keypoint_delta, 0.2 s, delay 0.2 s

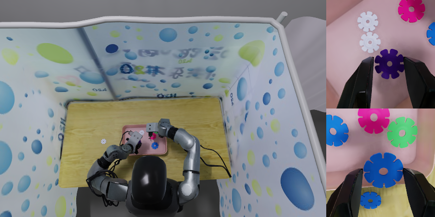R 10 1067 258, -9 100 0, 8 1 100, 40. L -122 1072 203, 32 83 45, 81 0 -58, 30. Camera 1134, 2 93 36, 100 -2 0

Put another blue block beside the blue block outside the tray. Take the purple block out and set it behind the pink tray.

R500500500500500507499500492 L500498500494500508505499500
